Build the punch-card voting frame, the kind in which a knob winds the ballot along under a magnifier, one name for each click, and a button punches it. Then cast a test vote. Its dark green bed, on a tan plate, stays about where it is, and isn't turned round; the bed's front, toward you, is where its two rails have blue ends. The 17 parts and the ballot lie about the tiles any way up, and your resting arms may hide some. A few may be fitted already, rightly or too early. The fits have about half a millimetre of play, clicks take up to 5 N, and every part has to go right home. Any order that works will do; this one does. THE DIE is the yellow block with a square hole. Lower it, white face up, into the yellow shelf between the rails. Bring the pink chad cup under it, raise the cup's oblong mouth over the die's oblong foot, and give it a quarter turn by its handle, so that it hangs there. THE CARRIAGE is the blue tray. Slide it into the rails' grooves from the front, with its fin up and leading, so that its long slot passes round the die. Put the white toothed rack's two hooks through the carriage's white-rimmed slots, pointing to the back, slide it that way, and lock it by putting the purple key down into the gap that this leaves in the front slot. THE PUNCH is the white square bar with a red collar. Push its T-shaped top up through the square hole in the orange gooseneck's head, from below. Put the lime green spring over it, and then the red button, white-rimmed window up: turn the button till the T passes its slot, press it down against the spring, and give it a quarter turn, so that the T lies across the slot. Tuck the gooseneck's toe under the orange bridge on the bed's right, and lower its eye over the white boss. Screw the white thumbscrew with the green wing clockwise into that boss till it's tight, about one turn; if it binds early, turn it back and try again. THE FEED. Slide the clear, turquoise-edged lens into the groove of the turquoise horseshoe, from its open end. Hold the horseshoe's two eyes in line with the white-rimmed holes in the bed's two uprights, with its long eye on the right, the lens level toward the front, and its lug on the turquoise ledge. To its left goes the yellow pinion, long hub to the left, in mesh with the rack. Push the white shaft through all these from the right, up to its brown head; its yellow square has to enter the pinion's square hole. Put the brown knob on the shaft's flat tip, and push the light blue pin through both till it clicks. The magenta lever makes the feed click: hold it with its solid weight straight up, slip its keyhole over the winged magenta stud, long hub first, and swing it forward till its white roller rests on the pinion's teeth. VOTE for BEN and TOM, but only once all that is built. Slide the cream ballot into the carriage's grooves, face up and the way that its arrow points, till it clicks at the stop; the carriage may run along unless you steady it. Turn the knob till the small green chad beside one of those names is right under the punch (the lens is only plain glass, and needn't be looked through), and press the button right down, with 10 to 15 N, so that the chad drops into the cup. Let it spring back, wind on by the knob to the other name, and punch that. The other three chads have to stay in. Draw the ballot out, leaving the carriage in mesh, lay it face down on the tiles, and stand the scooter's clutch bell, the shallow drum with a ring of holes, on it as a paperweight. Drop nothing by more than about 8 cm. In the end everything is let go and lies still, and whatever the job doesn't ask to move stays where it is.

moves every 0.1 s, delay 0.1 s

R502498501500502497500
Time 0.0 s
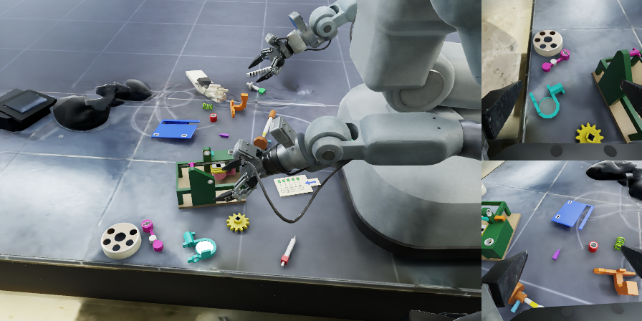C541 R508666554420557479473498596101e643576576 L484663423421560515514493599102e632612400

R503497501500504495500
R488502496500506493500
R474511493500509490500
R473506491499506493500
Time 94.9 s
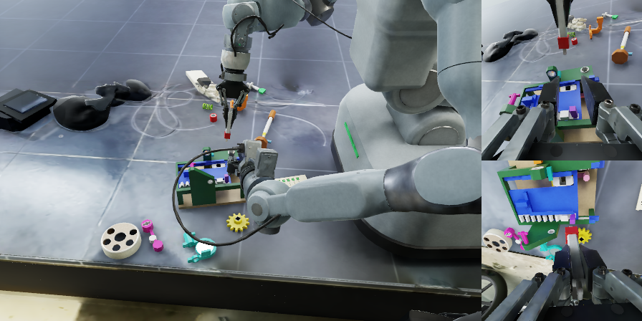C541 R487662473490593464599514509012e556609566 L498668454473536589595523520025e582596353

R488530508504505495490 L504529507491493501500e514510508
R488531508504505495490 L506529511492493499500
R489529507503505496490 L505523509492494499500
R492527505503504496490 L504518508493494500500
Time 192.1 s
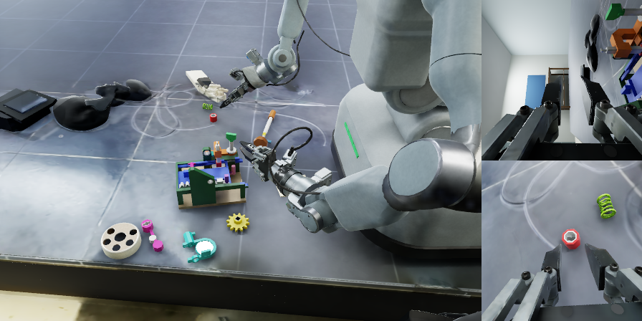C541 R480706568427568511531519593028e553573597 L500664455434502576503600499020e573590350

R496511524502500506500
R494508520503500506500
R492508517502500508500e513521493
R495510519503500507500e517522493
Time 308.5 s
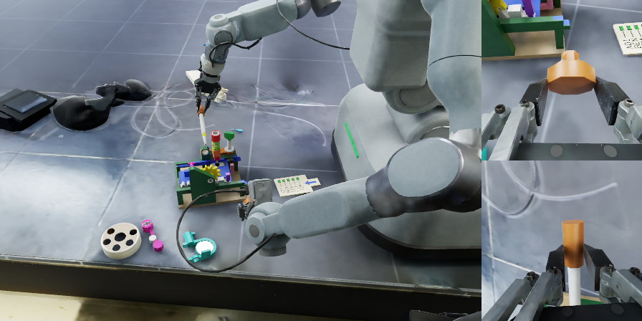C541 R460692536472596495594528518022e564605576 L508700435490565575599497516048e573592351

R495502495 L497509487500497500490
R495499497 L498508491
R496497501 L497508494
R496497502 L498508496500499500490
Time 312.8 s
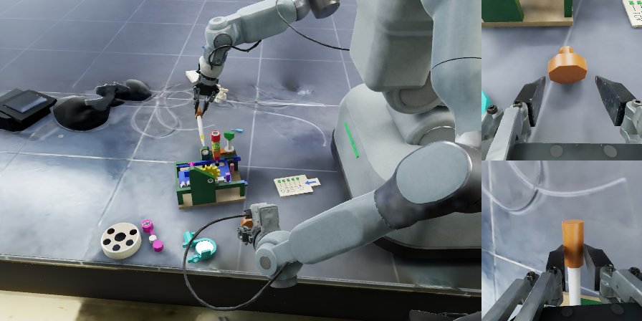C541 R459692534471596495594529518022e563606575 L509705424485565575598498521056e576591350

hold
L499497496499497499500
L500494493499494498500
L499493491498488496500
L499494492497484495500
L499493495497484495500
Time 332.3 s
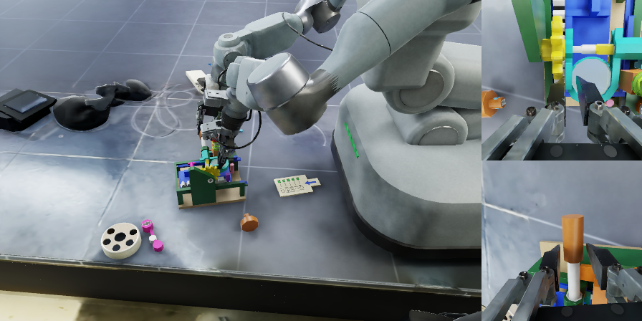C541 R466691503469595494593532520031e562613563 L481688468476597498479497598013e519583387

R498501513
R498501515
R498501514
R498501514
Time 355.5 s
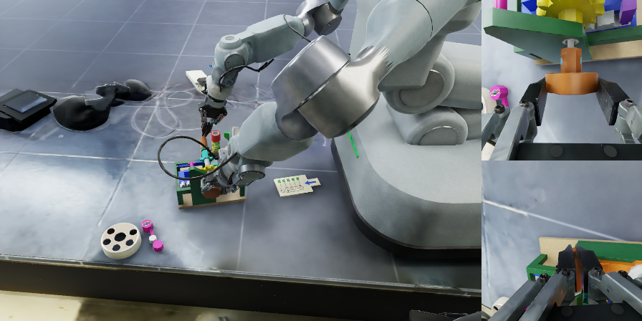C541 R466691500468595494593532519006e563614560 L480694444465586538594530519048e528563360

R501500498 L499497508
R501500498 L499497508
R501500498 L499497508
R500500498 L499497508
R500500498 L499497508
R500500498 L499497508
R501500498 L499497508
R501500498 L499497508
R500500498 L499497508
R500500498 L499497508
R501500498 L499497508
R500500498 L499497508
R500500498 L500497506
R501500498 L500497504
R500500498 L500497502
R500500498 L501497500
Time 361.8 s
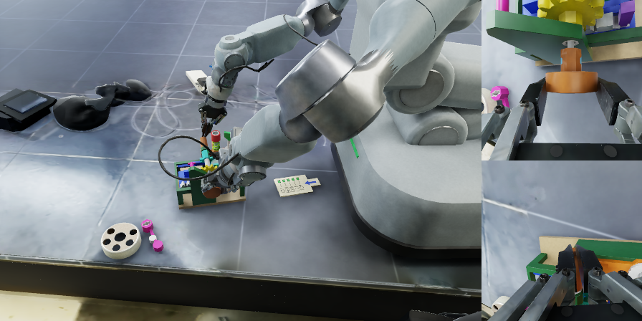C541 R466691499468595493593532519006e563614560 L480693444465585540594530519048e529564359

L501500497
L500500497
L500500497
L501500498
L500500498
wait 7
L499500500499500500490
L499501502497499500490
L499501504496498499490
L499501505496498499490
L499502503496498500490
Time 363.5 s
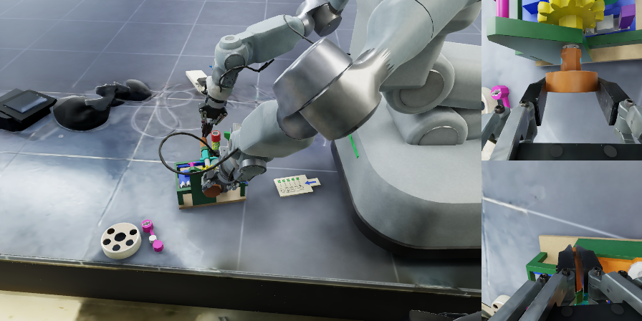C541 R466691499468595493593532520006e563614560 L480693445465587535593530519048e528564360

L499502503496498500490
L499502502
L499502502
L499502502
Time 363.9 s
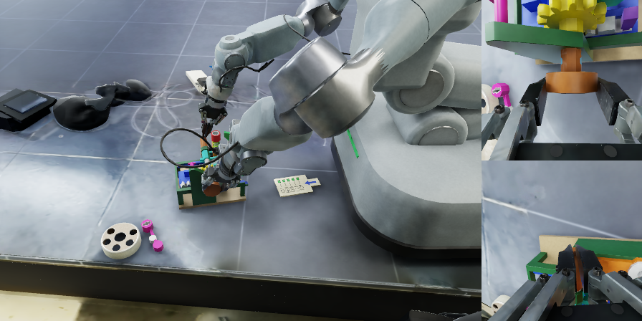C541 R466691499468595493593532520006e563614560 L480693446465588532593530520048e527564361

L499502502
L499502501
L499502502
L499502502
L499501501
L499501501
L499502502
L499502502
L499502501
L499502501
L499502502500500500514
L499502502500500500509
L499502501500500500507
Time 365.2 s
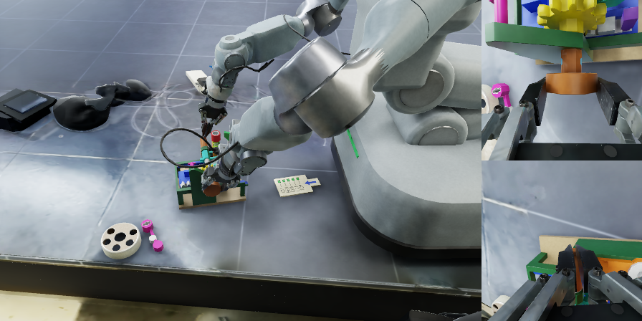C541 R466691499468595493593532520006e563614560 L479692447464587533593531520056e527565361

L501503495
L501503495
L502502497
L504498496
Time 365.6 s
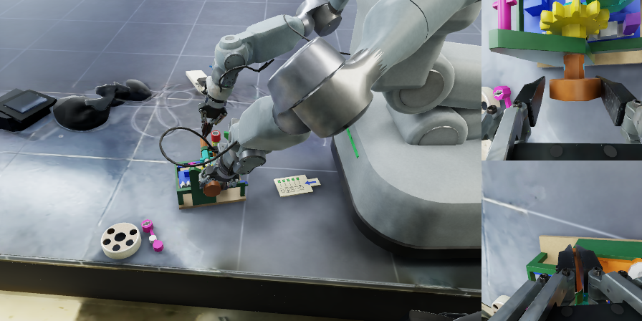C541 R466691499468595493593532520006e563614560 L479693446464588532593531520056e527564361

L505492495
R500498502 L506486496
R500497504 L506485497
R499496503 L506487498
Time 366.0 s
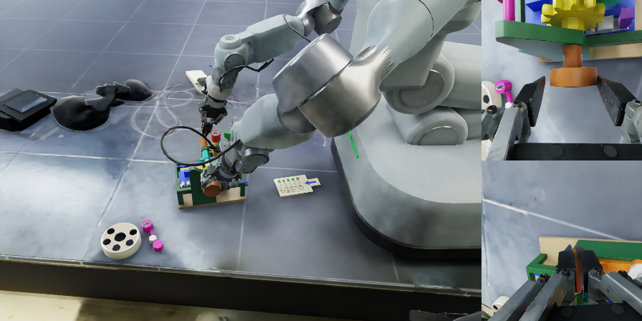C541 R466691501468595494593532519006e563614561 L482689444464588532593531520056e529562358

R500497500 L505489498
R500497500 L505491499
R500497500 L504492499
R500496501 L503495501
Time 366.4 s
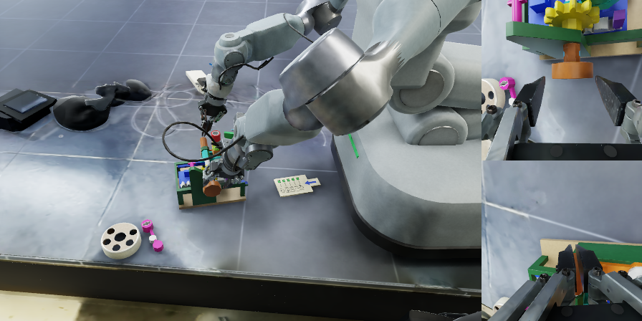C541 R466690502468595494593532519006e563614562 L483686443464588532593530520056e530560356

R500495502 L501498501
R499494504 L501499501
R499496502
R499498499
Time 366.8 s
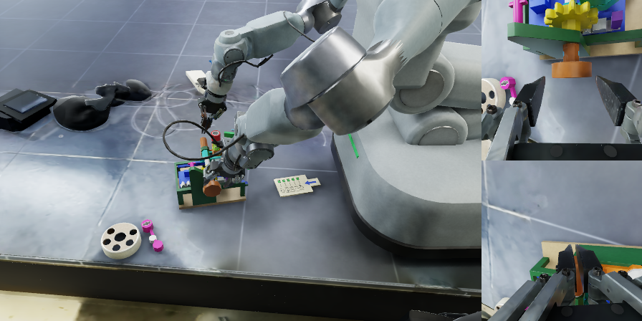C541 R466689503468595494593532519006e563613563 L483685443464588532593531520056e530559356

R500498498
R500498498
R500498498
R500499498
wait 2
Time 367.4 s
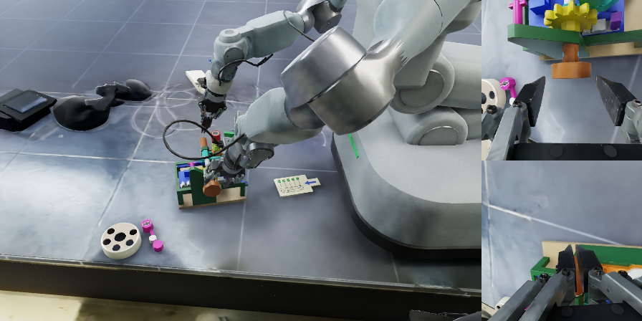C541 R466688503468595494593532519006e563613564 L483685443464588532593530520056e531559355

hold
R500497504501497500500 L499504501506503501500
R500495510503494500500 L498508501513505501500
R504497516506489500500 L497514491514504501500
R508499518507485501500 L495513491514504501500
R515503521508484501500 L495512494507502500500
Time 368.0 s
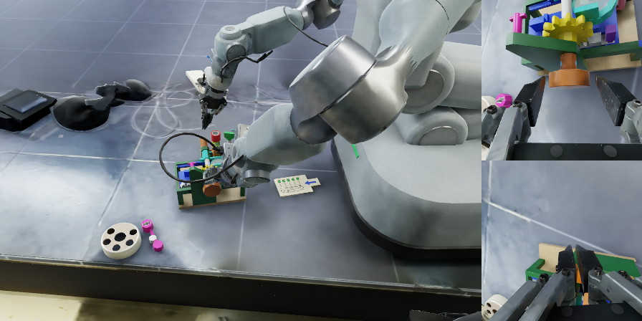C541 R468687510469595496587531539006e564608570 L483688443467577554594528518056e534562354

R519506522508484500500 L494510495
R524509522508484500506e508481528 L496505504
R525510524508484501506e510480528 L496504504
R519508515505490500505 L496502502
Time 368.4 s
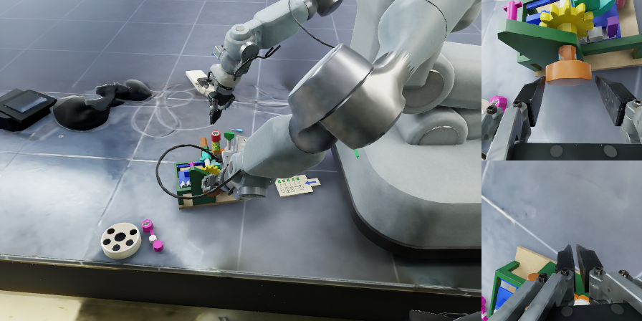C541 R477691520468595500576526559011e567602580 L482691444467577554594528518056e534564355

R520509513504491499506 L496502502
R522509518506487500505 L496503503
R523510520506490500500 L496503503
R523511516505490500505 L497501501
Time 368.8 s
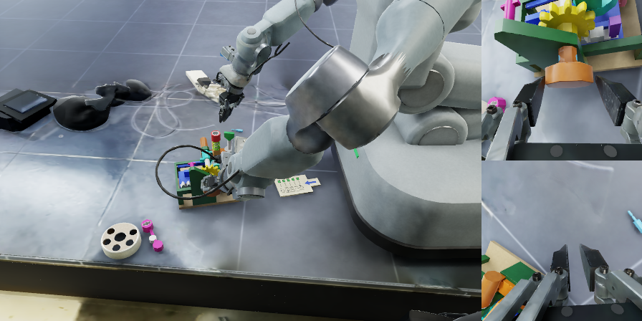C541 R484694526468595502568522570015e571597586 L482692444467577554594528518056e533564355

R524512518506487500505 L497500500
R522512517505490499500 L497500500
R522512516505489499505 L497500500
R523513519506486500505 L497500500
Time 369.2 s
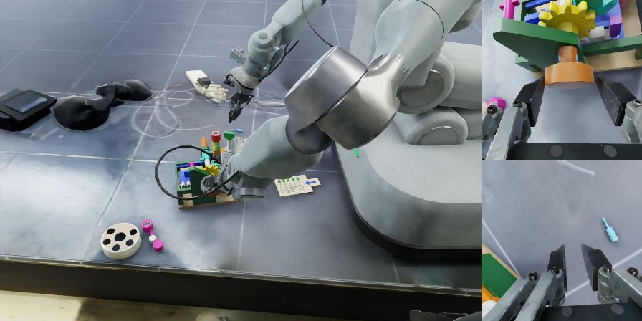C541 R492698533466594503554517582021e574592592 L481692444467577554594528518056e533565356

R520511516505491500500 L498499501
R516511511505491500500
R513510510505488500500
R516512513505490499500e499490507
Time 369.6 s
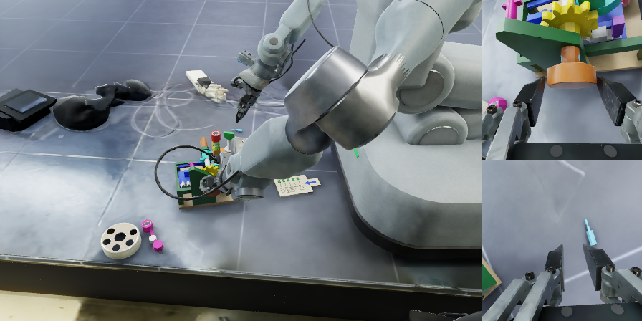C541 R499702539465594505540510591024e576588595 L481692444466577554594528518056e533565356

R511511512505491500500
R506510508505491500500
R505509507505492500500
R504508506504493500500
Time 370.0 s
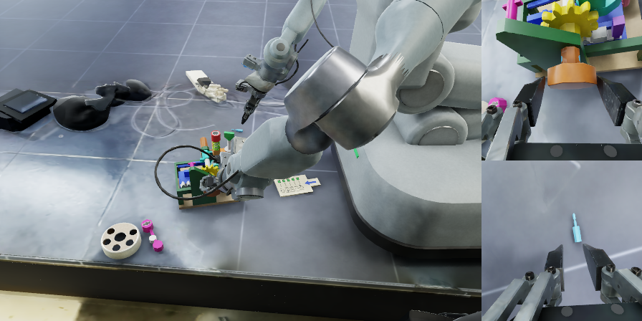C541 R503707543464593507526503596024e576585596 L481692444466577554594528518056e533565356

R503505504502496499500
R500505504502498500500
R499506504502497500500
R501509502501497500500
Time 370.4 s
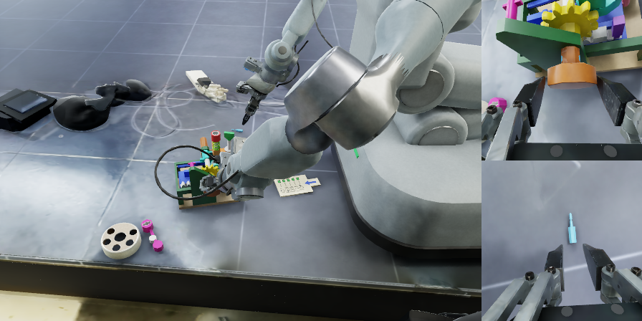C541 R503708544464593507522501598024e575586596 L481692444466577554594528518056e533565356

R499507503501497500500
R500505502
R499502501
hold
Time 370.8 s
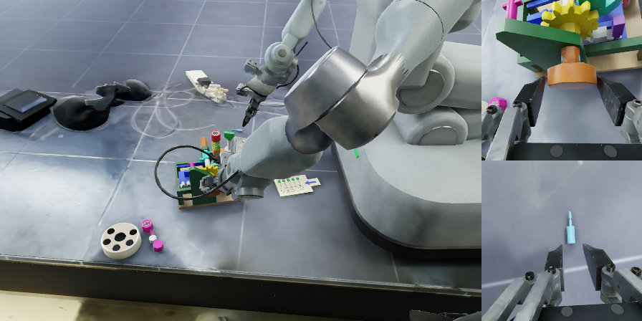C541 R503710544464593507520500598024e575586596 L481692444466577554594528518056e533565356

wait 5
R498506501
R496511501501501500500
R498508502
R498507502500500500495
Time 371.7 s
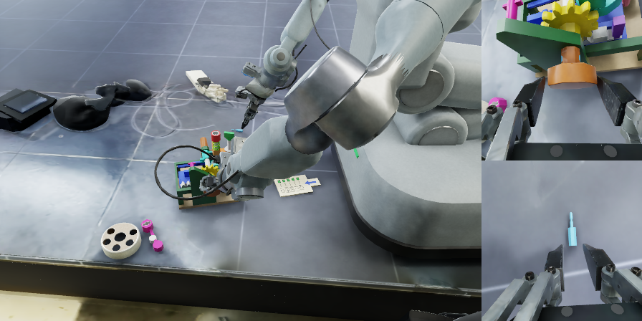C541 R502713544464593508520500598024e574588594 L481692444466577554594528518056e533565356

R497508503500500500495
R497508503
R497507501
R497507502
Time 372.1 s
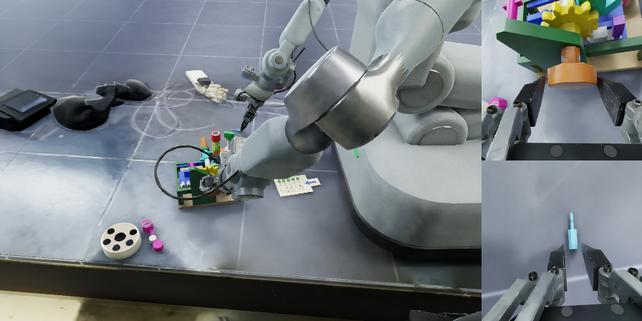C541 R500716545464593508520500598020e574590593 L481692444466577554594528518056e533565356

R499505501
R499504502
R498505501
R498503501500500500481 L500500500500500500460
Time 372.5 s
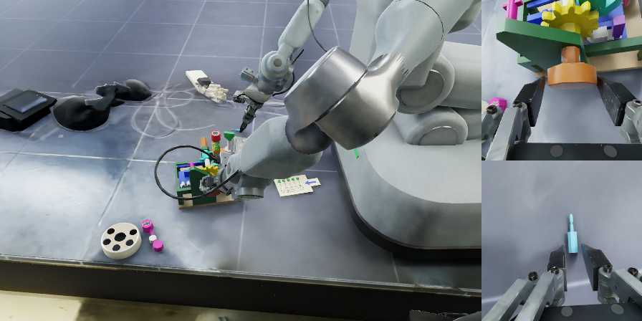C541 R500718545464593508520500598020e573591592 L481692444466577554594528518056e533565356

R500501501500500500481 L500500500500500500460
R500500501500500500490 L500500500500500500460
R500500501500500500492 L500500500500500500460
R500500501501500500492 L500500500500500500460
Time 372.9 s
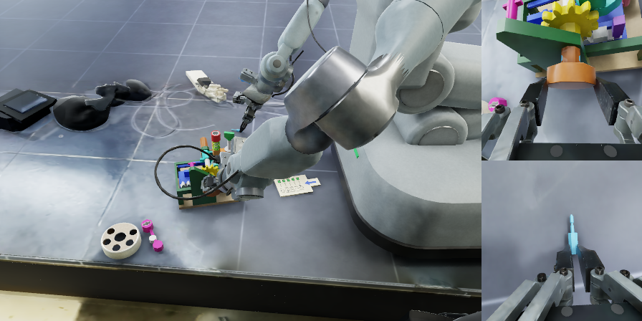C541 R500718545464593507520500598009e573591592 L481692444466577554594528518048e533565356

R500500501501500500492
hold
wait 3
R500489499
R500478499
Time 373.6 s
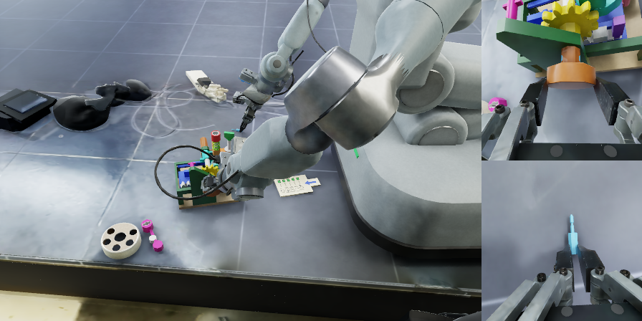C541 R500717545464593509520499598009e573590593 L481692444466577554594528518048e533565356

R498460493
R498449487
R496445478497498502492
R497446474496497503492
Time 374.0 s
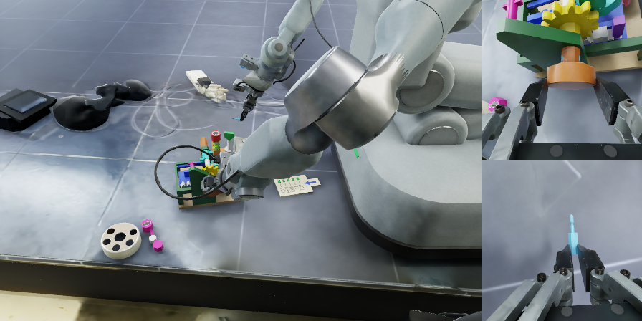C541 R500699542464593508520499598009e574583598 L481692444466577554594528518048e533565356

R498448471496495504492
R498450467495493505492e497478511
R499454463495493504492e495483508
R500457461495494504492
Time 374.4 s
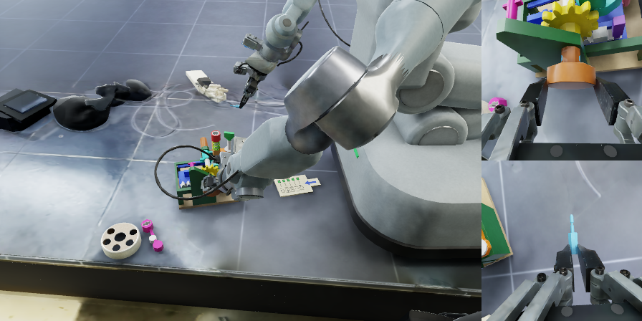C541 R499680531459591500512505599009e573576601 L481692444466577554594528518048e533565356

R500461455494493505492
R499464454495493505492
R499473457495494504492
R499481460495495503492
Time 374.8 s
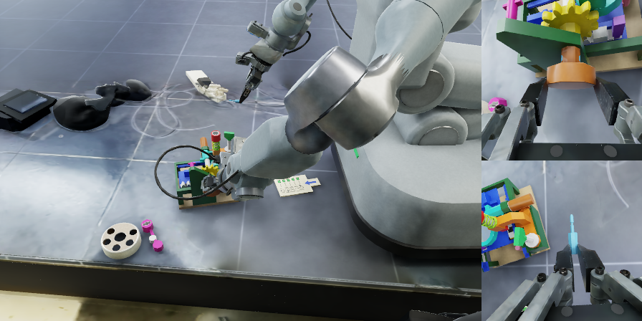C541 R499666513453588489503513599009e571577600 L481692444466577554594528518048e533565356

R500486465497496503492
R500489463497496503492
R501493462496495503492e487515489
R500494462496495503492e486514488
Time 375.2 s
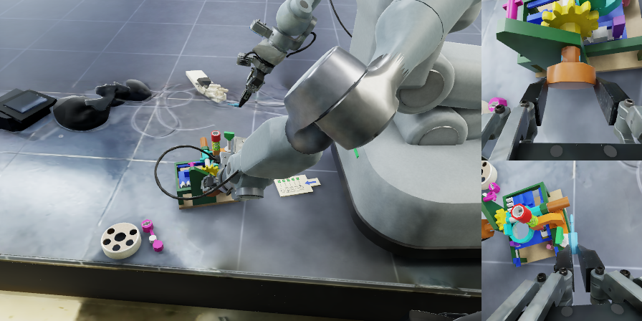C541 R499662499451585482496518598009e568584596 L481692444466577554594528518048e533565356

R499499463496495503492
R499503463496495503492
R500507466497496503492
R499510466497496503492
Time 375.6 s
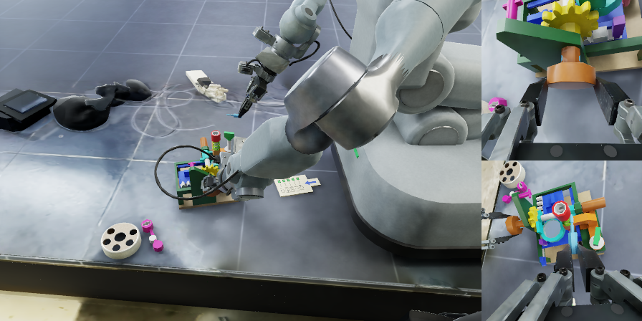C541 R499662484448581474488523597009e564591590 L481692444466577554594528518048e533565356

R500515467497496502492
R499517469497496502492
R500511483498498501492
R500514485498498502492
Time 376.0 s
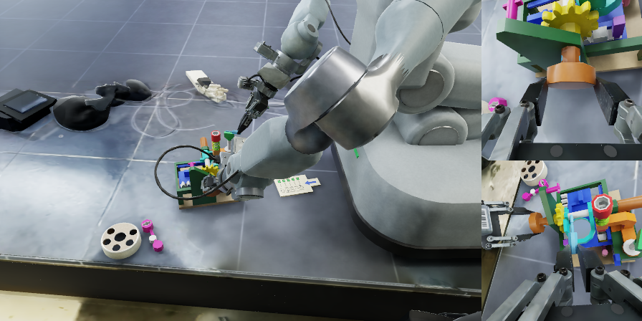C541 R499667472447578468482527595009e562598583 L481692444466577554594528518048e533565356

R498519478497496503492e493509488
R501526473497495502492e491511485
R496527477498496503492
R496530479497496503492
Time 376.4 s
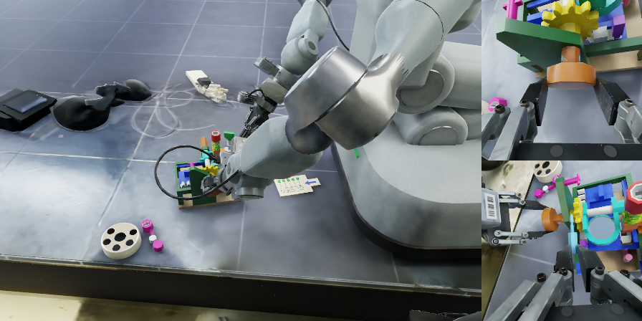C541 R498675461445574460474530592009e560602578 L481692444466577554594528518048e533565356

R496531481497496503492
R499521492
R498521493
R495523491
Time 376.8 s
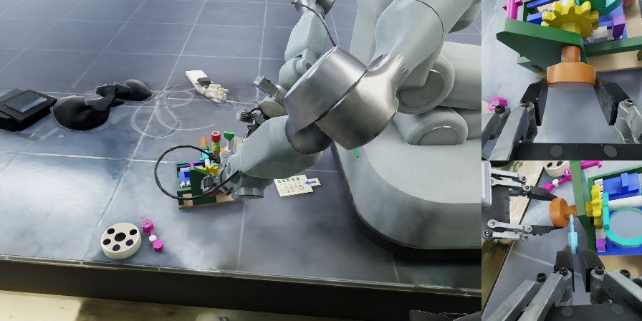C541 R496684455445571456470532590009e559606573 L481692444466577554594528518048e533565356

R497525491
R497521495501499500492
R498516495
R496513498
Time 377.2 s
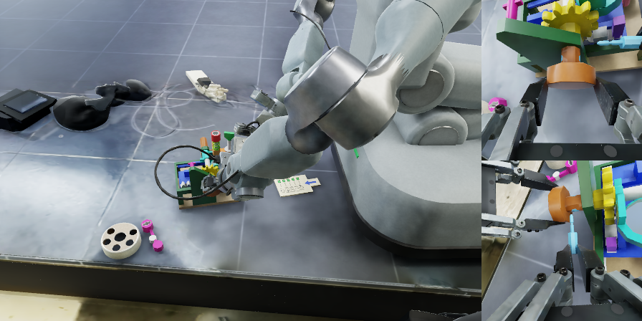C541 R495693452446571456469532589009e558608568 L481692444466577554594528518048e533565356

R496510498
R496508500
R497507499
R497507499
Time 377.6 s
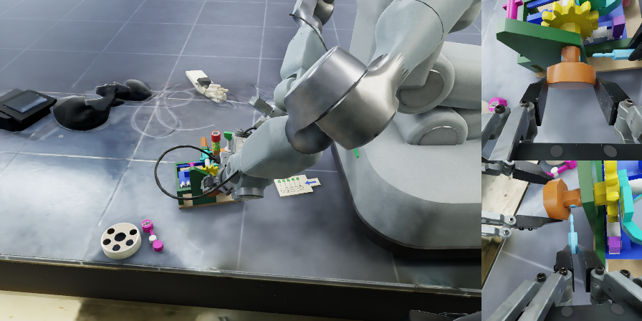C541 R494696451445571456469532590009e557610566 L481692444466577554594528518048e533565356

R497507499
R497507500
R498504500
hold
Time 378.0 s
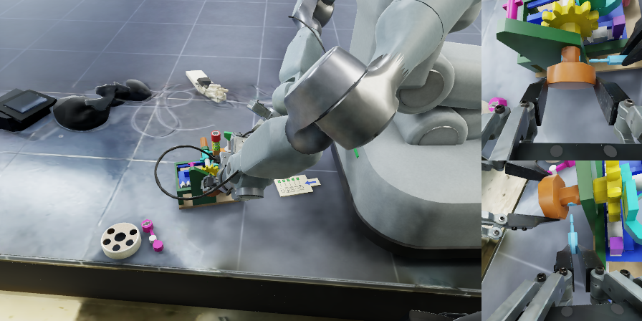C541 R493698451446571456469532590009e557610564 L481692444466577554594528518048e533565356

hold
hold
R497499500499501500492
R495498499
R494498499499502500492
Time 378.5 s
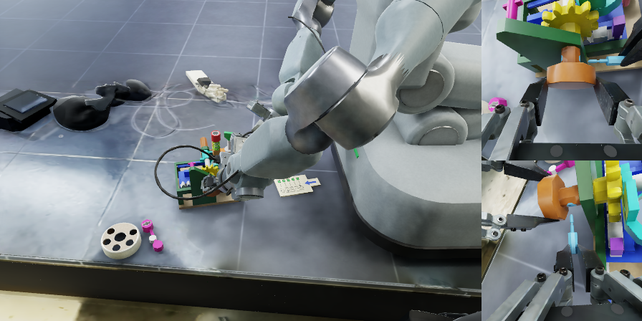C541 R493698450445571456470533590009e557610564 L481692444466577554594528518048e533565356

R494498499
R496499500
R496499501
R497499500
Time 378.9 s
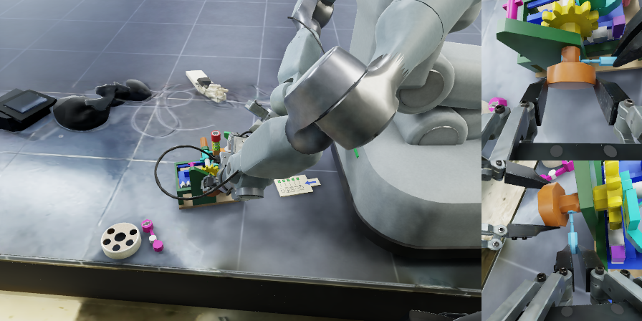C541 R491697450445570456471533590009e557611563 L481692444466577554594528518048e533565356

R497499500
R497499500
R496499500
R495499500
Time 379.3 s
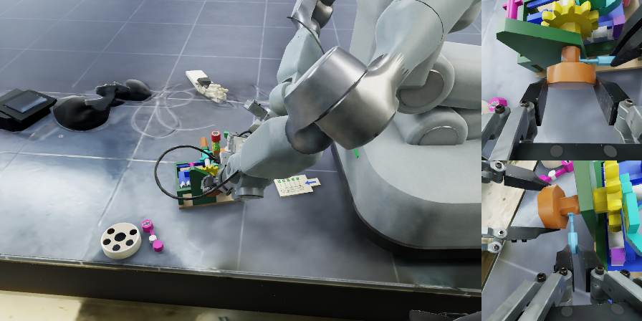C541 R491697450445571456471533590009e556610563 L481692444466577554594528518048e533565356

R494498500
R494498500
R494497500
R495497500
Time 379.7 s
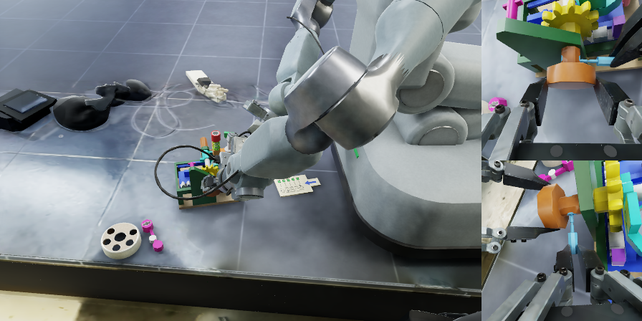C541 R490698450445571456471533590009e556610563 L481692444466577554594528518048e533565356

R495497500
R494497500
R495497500
R495497500
R495497500
R495497500
R495497500
R495497500
R495497500
R495497500
R496497501
R498497501
R498497501
R498496501
R500498500
R498498500
R498498500
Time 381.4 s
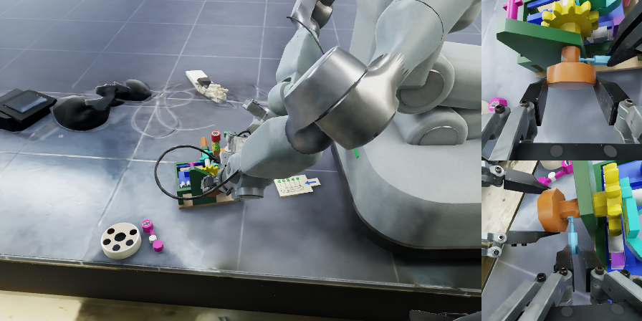C541 R490697450445571456471533590009e556610563 L481692444466577554594528518048e533565356

R499498500
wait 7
R498498500
R496497500
R494497499
R492496499
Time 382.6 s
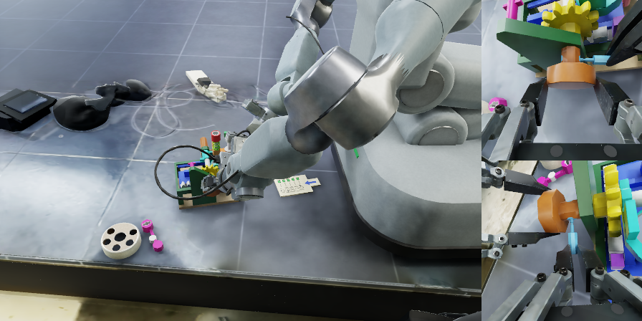C541 R489697450445571456471533590009e555610563 L481692444466577554594528518048e533565356

R491496499
R491496499
R491496499
R490495499
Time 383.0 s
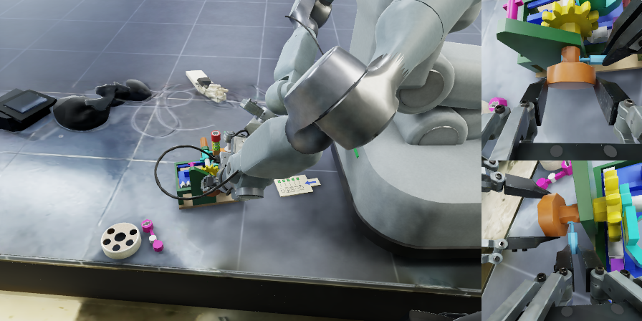C541 R488696450445571456471533590009e555610563 L481692444466577554594528518048e533565356

R490495499
R490495499
R491496499
R492496499
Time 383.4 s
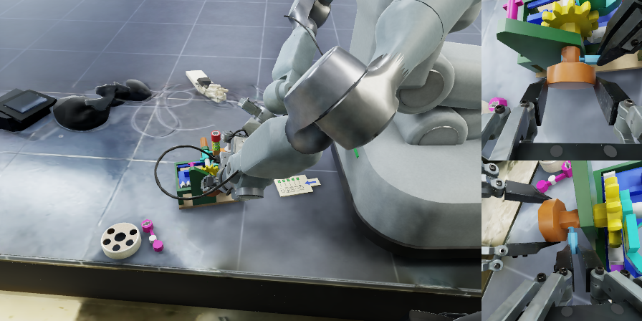C541 R487696449446571456471533590009e554610563 L481692444466577554594528518048e533565356

R494496499
R494497500
R494497500
R495497500
R497498500
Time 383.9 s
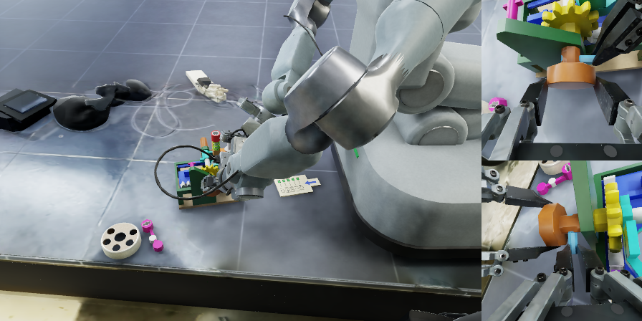C541 R486695449445571456471533590009e554610563 L481692444466577554594528518048e533565356

R497498500
R497498500
R497498500
R497498500
R497498500
R497498500
R497498500
R497498500
R497498500
R498498500
R500499500
R499499500500501501514 L500500500500500500514
R499499500500501501507
hold
